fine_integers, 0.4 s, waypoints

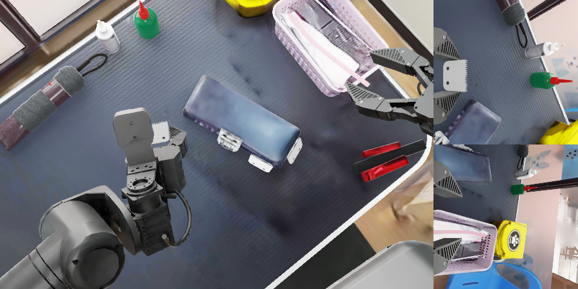R 297 -301 179, 78 21 -59, 28 -96 3, 61. L 411 31 92, 50 -21 -84, -39 -92 0, 45. Camera 203 43 960, 16 -10 -98, -55 -83 0
29666,-30087,17928,-26803,-4050,-13672,6098,41112,3097,9171,28591,-5767,8368,4475

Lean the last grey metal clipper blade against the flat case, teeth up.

29658,-30086,17919,-26801,-4052,-13671,6162,39497,-855,8120,24248,-9434,11167,3328
